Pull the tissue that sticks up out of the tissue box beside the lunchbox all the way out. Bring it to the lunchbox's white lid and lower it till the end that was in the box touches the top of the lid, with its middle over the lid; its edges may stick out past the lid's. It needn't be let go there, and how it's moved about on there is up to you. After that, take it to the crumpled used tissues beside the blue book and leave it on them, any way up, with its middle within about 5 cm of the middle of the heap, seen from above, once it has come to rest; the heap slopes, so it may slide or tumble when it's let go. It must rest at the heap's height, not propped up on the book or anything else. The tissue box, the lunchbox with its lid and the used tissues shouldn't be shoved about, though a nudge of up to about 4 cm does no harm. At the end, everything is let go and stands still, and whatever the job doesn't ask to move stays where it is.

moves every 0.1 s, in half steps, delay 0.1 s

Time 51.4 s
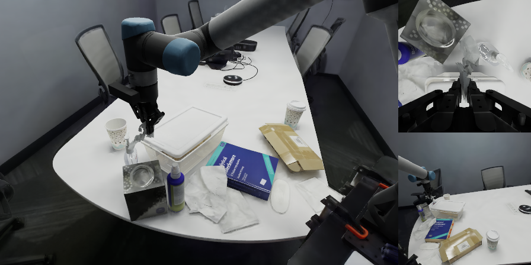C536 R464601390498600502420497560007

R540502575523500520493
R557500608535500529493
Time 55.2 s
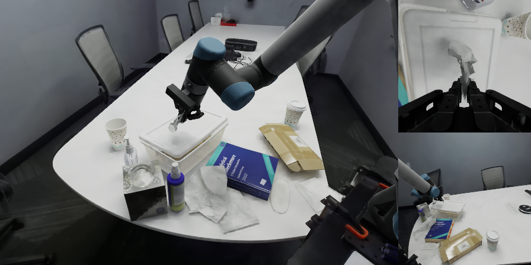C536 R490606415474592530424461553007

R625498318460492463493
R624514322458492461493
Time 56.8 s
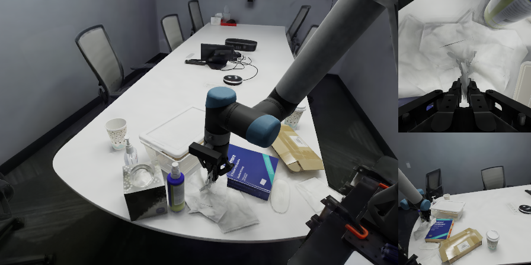C536 R516638376500600500416500554007

R505514496
R505508496
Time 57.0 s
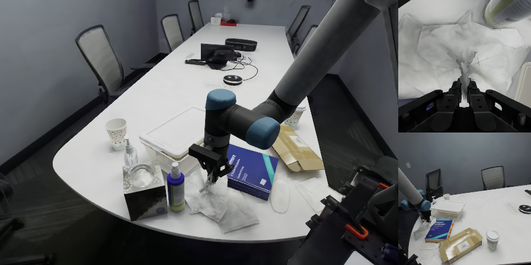C536 R516639376500600500416500554007

R503506497
R503504497
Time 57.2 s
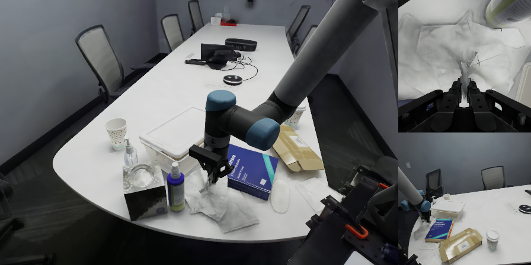C536 R517640376500600500416500554007

hold
hold
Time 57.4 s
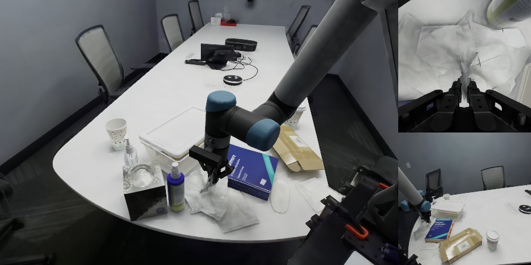C536 R517640376500600500416500554007

hold
hold
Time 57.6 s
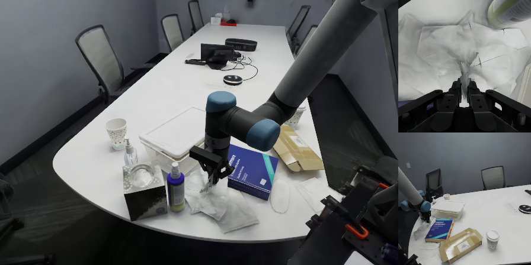C536 R517640375500600500416500554007

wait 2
R499498503500500500540
R499498503500500500540
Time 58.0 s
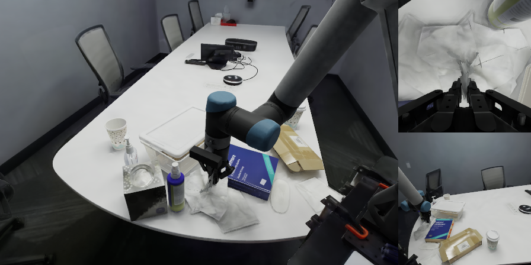C536 R517640375500600500416500554007

R499498503500500500540
R499496503500500500540
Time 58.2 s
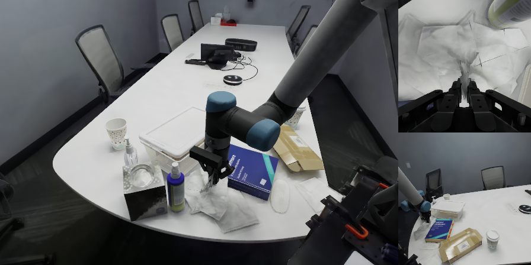C536 R517641375500600500416501554011

R499496503500500500540
R498496501500500500540
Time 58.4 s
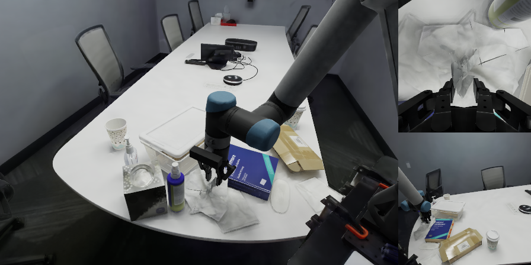C536 R517641375501600499416501554036

R498496501503500501540
R498496501503500501538
